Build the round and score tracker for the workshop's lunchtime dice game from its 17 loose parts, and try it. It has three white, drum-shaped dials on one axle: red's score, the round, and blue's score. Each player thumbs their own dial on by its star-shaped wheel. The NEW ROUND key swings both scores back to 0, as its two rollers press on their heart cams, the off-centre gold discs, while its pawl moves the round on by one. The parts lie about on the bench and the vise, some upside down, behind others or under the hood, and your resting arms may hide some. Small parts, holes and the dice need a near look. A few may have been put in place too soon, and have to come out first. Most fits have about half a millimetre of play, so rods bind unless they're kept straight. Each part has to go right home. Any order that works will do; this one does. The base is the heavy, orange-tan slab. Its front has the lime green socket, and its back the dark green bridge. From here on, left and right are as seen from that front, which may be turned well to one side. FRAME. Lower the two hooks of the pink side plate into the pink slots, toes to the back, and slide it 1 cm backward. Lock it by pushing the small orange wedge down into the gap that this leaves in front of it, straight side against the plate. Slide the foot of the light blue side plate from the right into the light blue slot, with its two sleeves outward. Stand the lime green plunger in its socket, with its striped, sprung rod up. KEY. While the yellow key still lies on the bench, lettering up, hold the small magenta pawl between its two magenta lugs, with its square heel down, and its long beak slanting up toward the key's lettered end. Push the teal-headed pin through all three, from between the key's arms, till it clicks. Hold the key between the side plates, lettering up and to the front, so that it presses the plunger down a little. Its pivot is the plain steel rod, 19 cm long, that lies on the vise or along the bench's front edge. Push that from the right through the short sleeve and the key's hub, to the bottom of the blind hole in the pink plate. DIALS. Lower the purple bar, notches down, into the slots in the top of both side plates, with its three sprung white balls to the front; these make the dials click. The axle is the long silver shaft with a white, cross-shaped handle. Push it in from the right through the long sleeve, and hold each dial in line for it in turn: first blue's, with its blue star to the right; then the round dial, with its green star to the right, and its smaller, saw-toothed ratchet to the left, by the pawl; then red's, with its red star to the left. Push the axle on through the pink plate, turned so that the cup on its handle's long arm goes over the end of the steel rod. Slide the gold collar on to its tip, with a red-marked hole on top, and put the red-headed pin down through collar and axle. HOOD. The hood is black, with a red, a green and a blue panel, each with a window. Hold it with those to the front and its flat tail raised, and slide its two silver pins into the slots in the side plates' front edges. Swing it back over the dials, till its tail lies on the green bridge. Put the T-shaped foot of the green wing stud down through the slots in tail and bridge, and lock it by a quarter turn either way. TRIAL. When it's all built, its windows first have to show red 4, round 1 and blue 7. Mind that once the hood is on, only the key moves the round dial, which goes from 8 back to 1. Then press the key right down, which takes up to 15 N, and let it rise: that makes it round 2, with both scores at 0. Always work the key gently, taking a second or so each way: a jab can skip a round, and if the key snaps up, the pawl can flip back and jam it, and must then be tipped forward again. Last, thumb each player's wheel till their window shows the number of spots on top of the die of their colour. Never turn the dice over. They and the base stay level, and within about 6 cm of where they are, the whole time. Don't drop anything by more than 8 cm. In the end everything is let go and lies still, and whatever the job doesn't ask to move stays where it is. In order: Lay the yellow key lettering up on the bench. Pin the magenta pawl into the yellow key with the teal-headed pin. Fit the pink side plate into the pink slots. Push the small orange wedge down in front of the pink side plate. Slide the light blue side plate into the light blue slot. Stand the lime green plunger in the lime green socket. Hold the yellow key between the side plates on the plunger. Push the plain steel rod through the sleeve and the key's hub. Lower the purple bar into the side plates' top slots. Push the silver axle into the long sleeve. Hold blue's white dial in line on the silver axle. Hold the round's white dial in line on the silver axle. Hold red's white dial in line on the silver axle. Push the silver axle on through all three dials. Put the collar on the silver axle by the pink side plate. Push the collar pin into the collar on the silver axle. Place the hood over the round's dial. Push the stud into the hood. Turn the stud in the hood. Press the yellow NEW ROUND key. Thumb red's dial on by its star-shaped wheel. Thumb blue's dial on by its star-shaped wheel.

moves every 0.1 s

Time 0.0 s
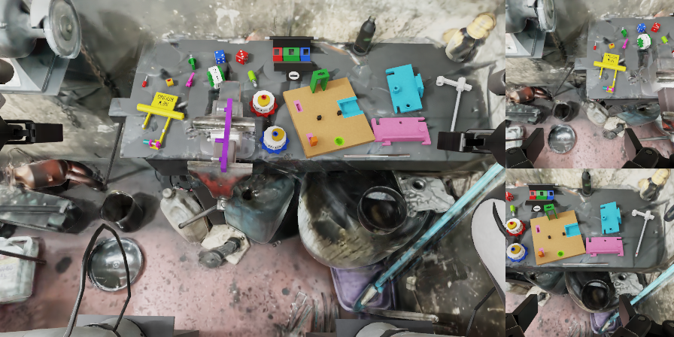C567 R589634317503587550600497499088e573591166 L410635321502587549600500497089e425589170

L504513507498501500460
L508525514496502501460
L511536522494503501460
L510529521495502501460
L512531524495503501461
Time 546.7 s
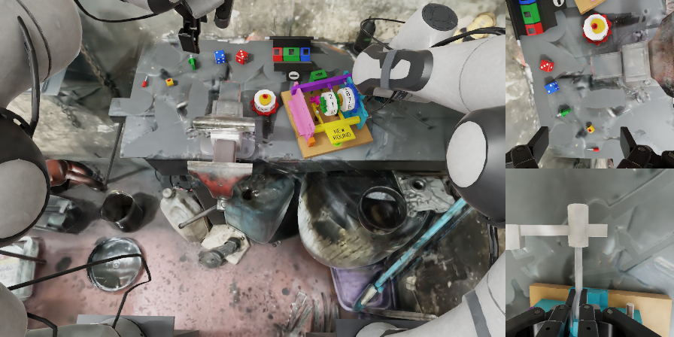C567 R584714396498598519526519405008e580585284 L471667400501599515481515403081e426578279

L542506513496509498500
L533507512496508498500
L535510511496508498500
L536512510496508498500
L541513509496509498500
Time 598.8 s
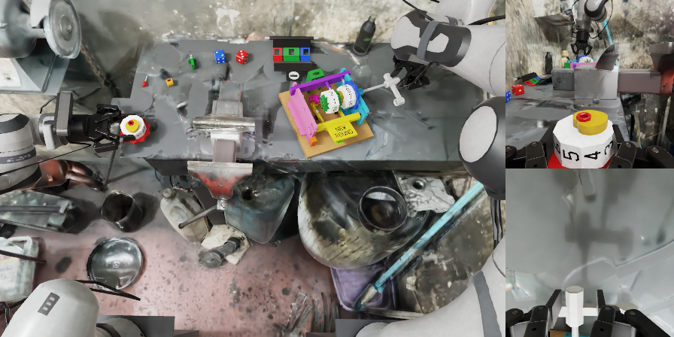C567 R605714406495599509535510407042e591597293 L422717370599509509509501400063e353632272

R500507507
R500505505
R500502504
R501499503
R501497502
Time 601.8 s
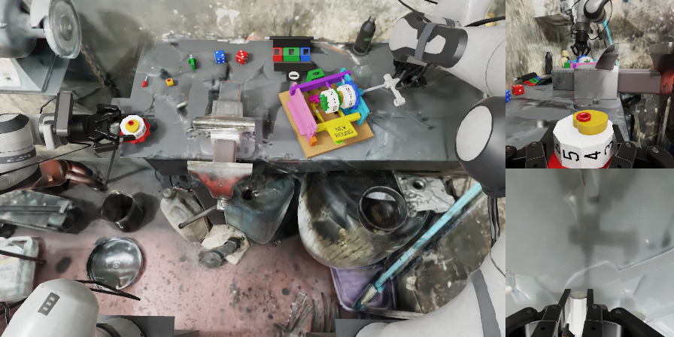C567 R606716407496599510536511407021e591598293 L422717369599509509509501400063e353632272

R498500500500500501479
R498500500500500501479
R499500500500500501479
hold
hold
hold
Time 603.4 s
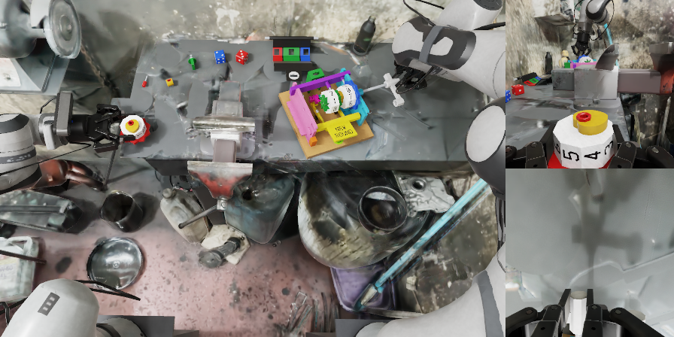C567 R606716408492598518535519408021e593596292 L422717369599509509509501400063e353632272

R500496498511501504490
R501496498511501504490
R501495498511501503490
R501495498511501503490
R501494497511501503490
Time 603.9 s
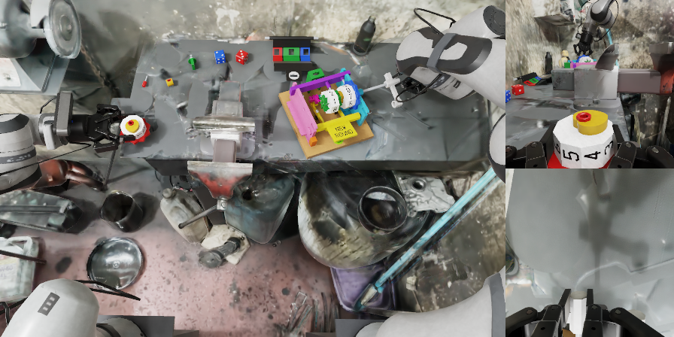C567 R605716408486594531533534412021e598594288 L422717369599509509509501400063e353632272

R501494497511501503490
R502493497511501503490
R502494497507501502490
R502494497504501500490
R502495498
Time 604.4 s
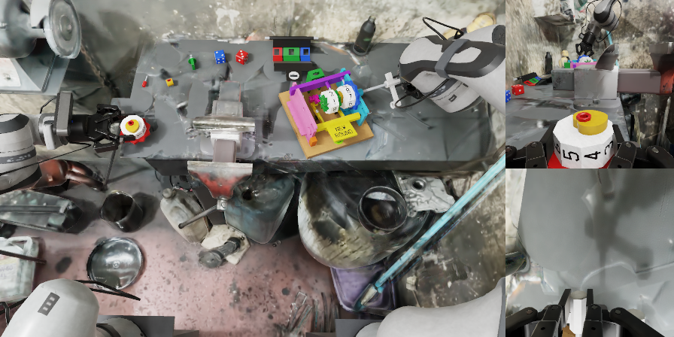C567 R605715408483590540531543415021e602593286 L422717369599509509509501400063e353632272

R502495498
R502495498
R502496498
R502496498
R502496498
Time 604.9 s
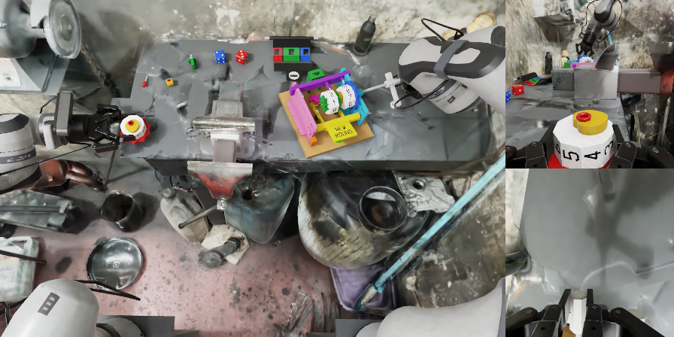C567 R605715407483590541531544416021e602592285 L422717369599509509509501400063e353632272

R502497498
R502497499
R502498499
R502498500
R502499501
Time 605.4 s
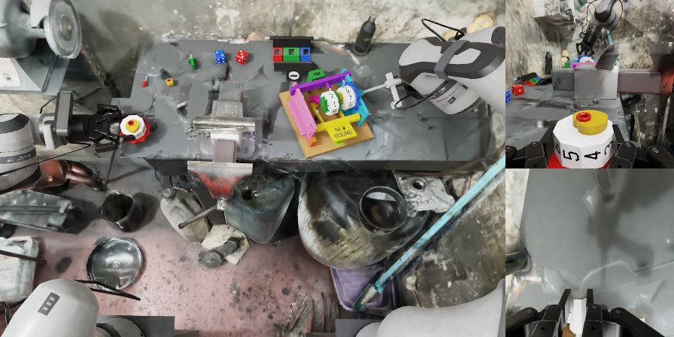C567 R606714407484590541531544416021e602592285 L422717369599509509509501400063e353632272

R501499501
hold
Re515504496
Re528508492
Re541513489
R501501503e548519488
R501504505e550525489
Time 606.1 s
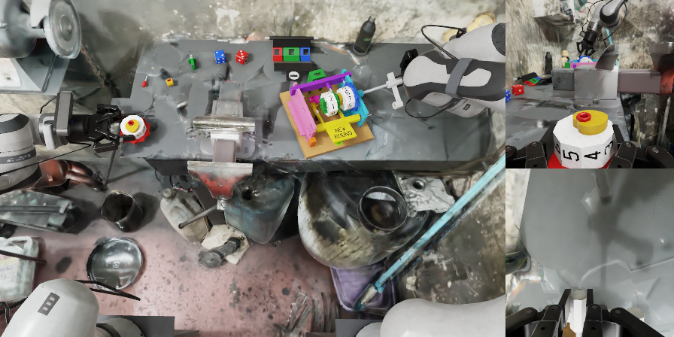C567 R606712406485590540532543415021e611593281 L422717369599509509509501400063e353632272

R500506506e550530489
R500505506e548533489
R500505506e546535489
R500504506
R499503505
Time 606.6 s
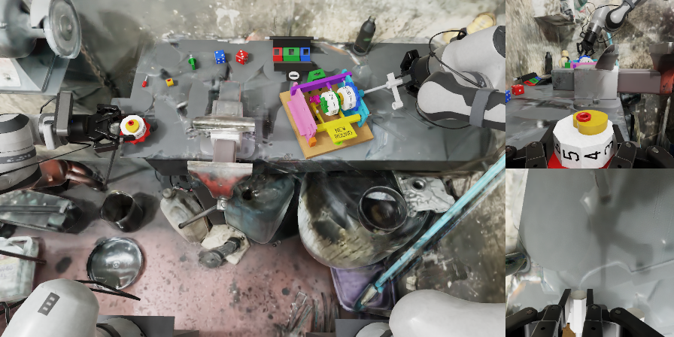C567 R606714406483590540531544415021e626602277 L422717369599509509509501400063e353632272

R499501504
R497498502
R497495501
R497495501
R497495501
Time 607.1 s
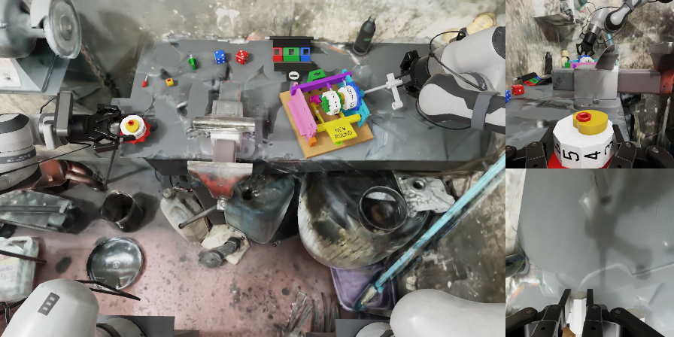C567 R607715407483590540531543415021e628604277 L422717369599509509509501400063e353632272

R497496501
R497496501
R497496501
R497496501
R497496501 L507487501500499503490
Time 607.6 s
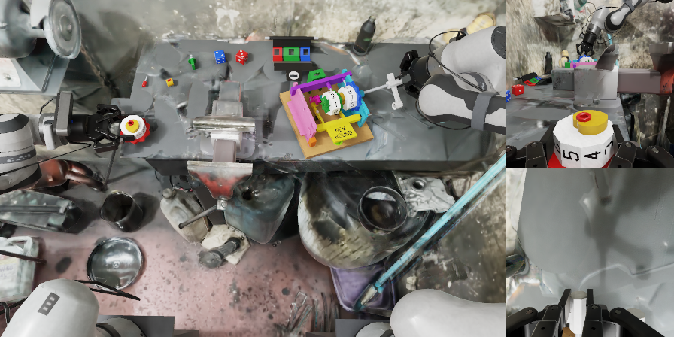C567 R607715407484590540531543415021e628604277 L422717370599509509509501400063e353631271

R497495500 L514474501500498506490
R498495500 L520464501499497509490
R498495500 L518469496498498510490
R498495499 L519468493498498512490
R498495499 L521468493497497513490
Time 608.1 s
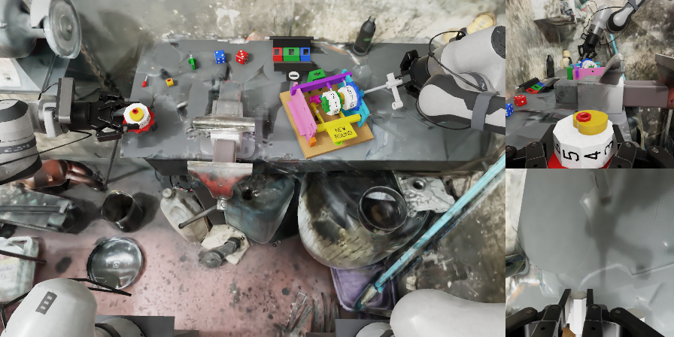C567 R607715407484590540531543415021e628604277 L428706372598515510510503401063e354623269

R498495499 L524464494497495514490
R498495499 L519473492497496513490
R498495498 L521474491497496514490
R498495498 L522475491497495515490
R499495497 L525471493497494515490
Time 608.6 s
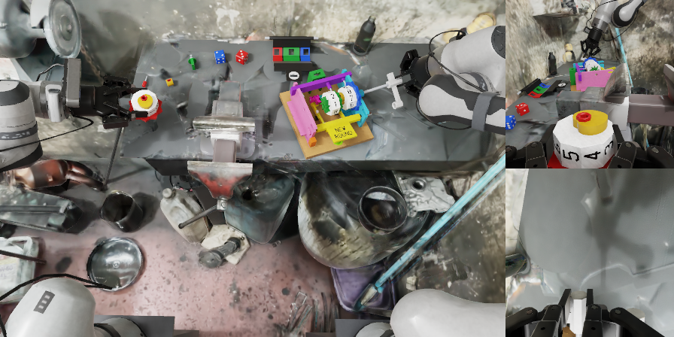C567 R607714407484590540531544416021e628604276 L437692374596526513513504401063e360607266

R499496497 L519479492497495513490
R499496497 L521481491497495515490
R499497498 L522481492497495516490
R499497498 L527477494497494517490
R499497498 L520484493497495515490
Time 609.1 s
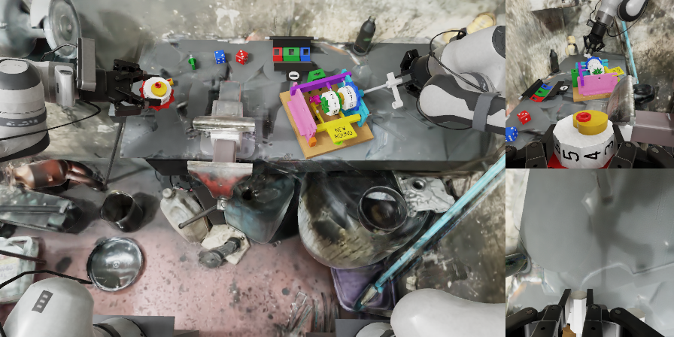C567 R606714407484590541531544416020e628604276 L448681375592537516515505401063e368593264

R499497498 L522487493497495516490
R500498498 L523488494497494517490
R500498498 L527485497497493518490e566448487
R500499498 L520490496498494516490e559455488
L521493497498494518490
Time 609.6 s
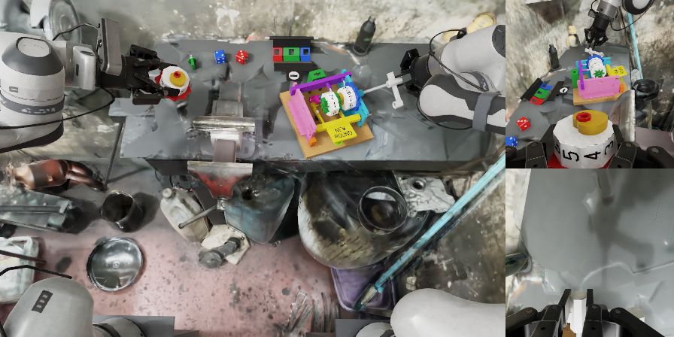C567 R606713407484590541532544416020e628604276 L460672375586548518518505402063e382580261

L524494499498493520490
L530492501498492520490
L523496501499493517490
L525499501499493518490
L526500503499493519490
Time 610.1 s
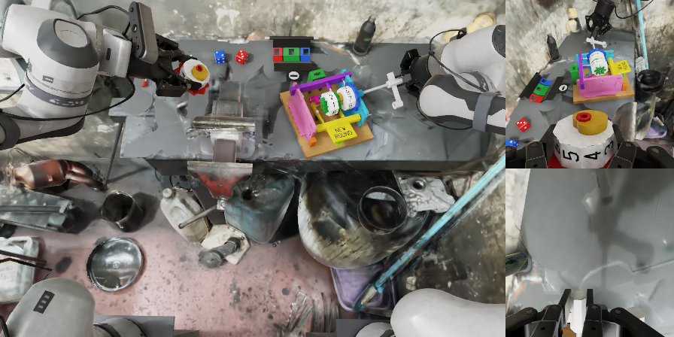C567 R606713406484590541531544416020e628603276 L472667375576561520520507402063e398571259

L531498505499492520490
L523498505500493517490
L525498507501493518490
L526498509501493519490
L531499511501493520490
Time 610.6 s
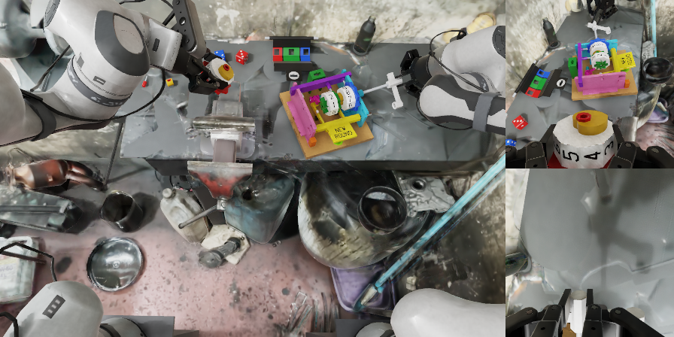C567 R606713406484590541531544415020e628603276 L487667375563575522524508403063e413567258

L523497510502494516490
L525498511502494515490
L525500512502494516490
L531502513502493517490
L527500511502495512490
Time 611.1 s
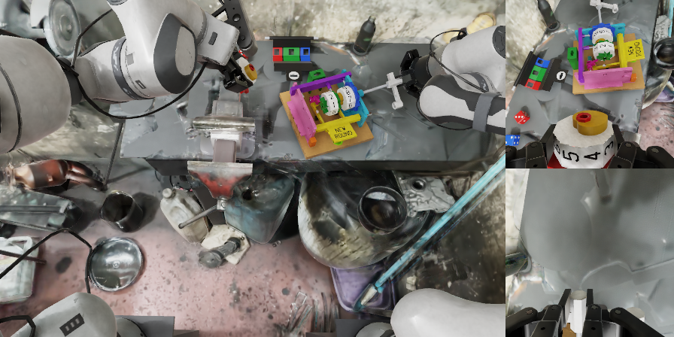C567 R606713406484590541530544415020e628603276 L499668376545586524526513404063e421568261

L531502511502495511490
L531507513502495512490
L537511514501495513490
L531509511500496509490
L532513510499497510490
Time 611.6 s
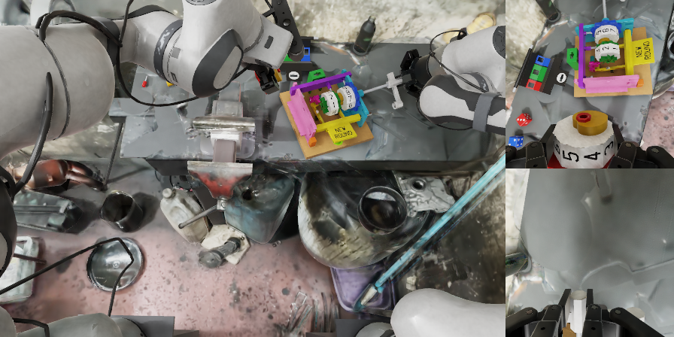C567 R606713406484590541531544416020e628603276 L513671377530591528529519406063e428572269

L530516512499496512490
L534519513499496514490
L529515511499497511490
L531518511499497511490
L529521512499496512490
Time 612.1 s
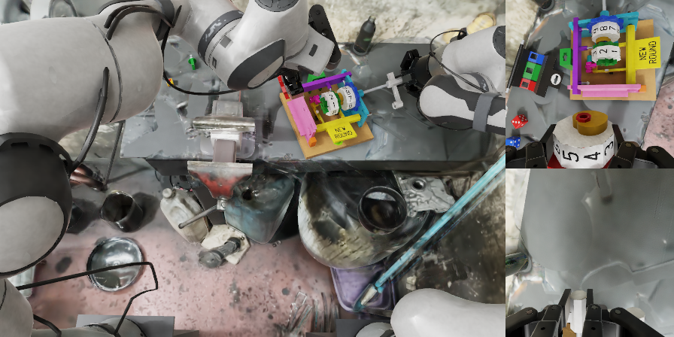C567 R606713406484590541531544416020e628603276 L524678379515595528530522407063e436579277

L532525513499496514490
L528520511499497511490
L530523511499497511490
L528526513499497512490
L527526513500497513490
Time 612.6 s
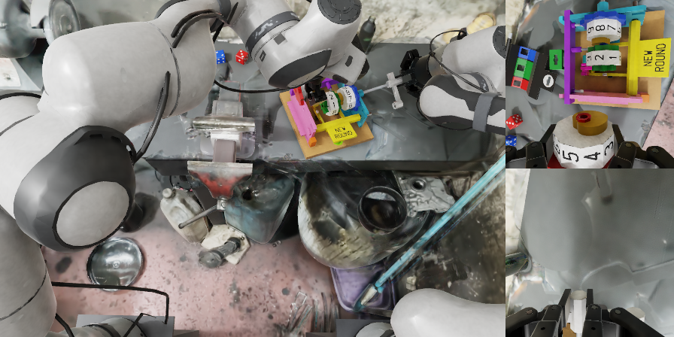C567 R606713406484590541531544416020e628603276 L534687380499596527531526408063e447589285

L527526512500498511490
L525524510500498510490
L520519510500499508490
L515514510500499507490
L512510509500499506490
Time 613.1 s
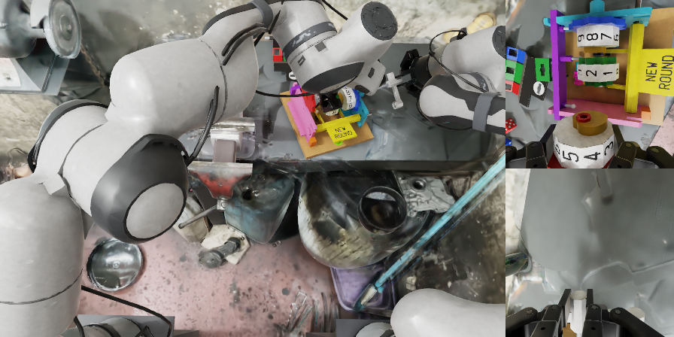C567 R606713406484590541531544416020e627603276 L541696381489596526531528409063e458600290

L510507507500500505490
L509506506500500505490
L508505504500501505490
L508505504500501505490
L508505503500501505490
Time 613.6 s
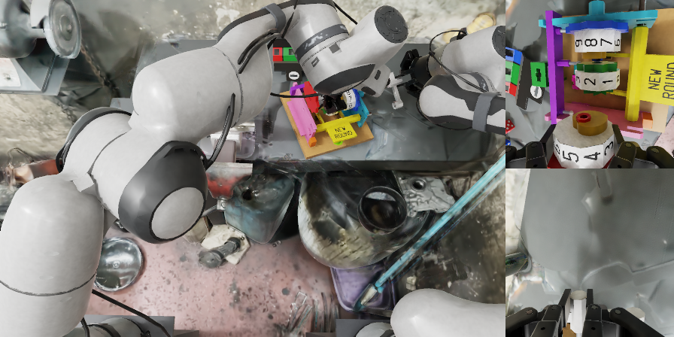C567 R606713406484590541531544416020e627603276 L543699382484596525531529409063e463606291

L507503503501501504490
L505501502501501503490
L503499502
L502497501
L501496501
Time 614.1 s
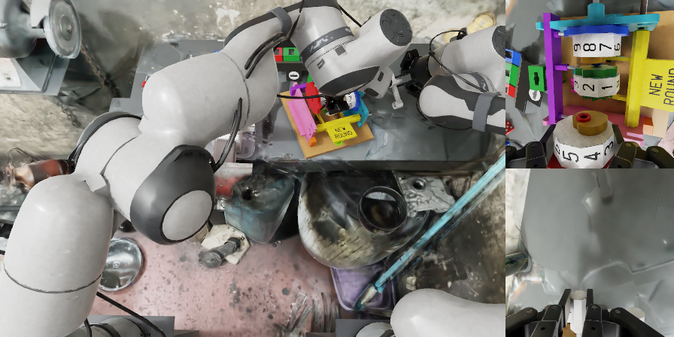C567 R606713406484590541531544416020e627603276 L544701383483595525531530410063e465609291

L501496501
L501497500
hold
hold
hold
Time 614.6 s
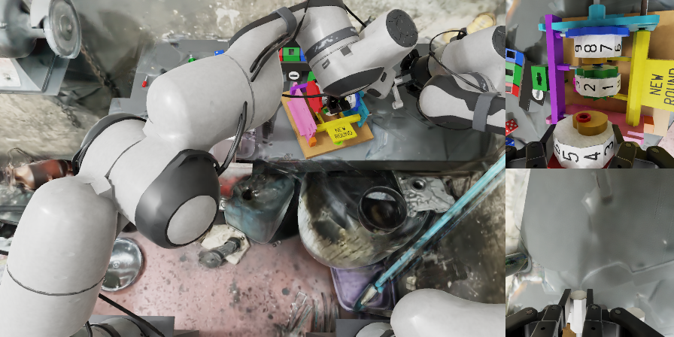C567 R606713406484590541531544416020e627603276 L545700383481595527530531410063e466609290

hold
hold
hold
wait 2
L501503499
R501500500 L502506499500501498490
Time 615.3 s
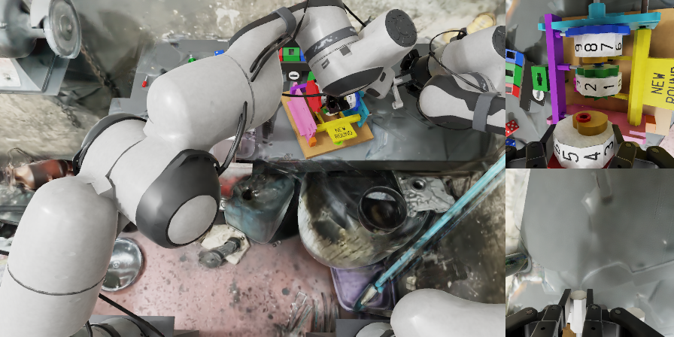C567 R606713406484590541531544416020e627603276 L545700383481595527529531410063e466610290

L502508499
R502500500 L502510499
R503500500 L502511500
R503500500 L503509500
R503500500 L503509501
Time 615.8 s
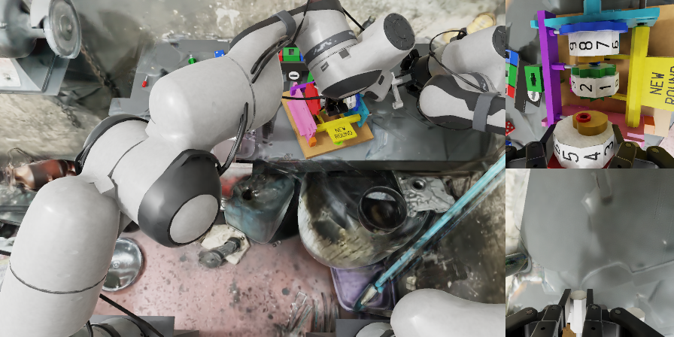C567 R606713406484590541531544416020e627603276 L544703383481595526529530409063e466611291

R503500500 L503510501
R503500500 L503511502
R503500500 L502512502
R502500500 L502510502
R502500500 L502510502
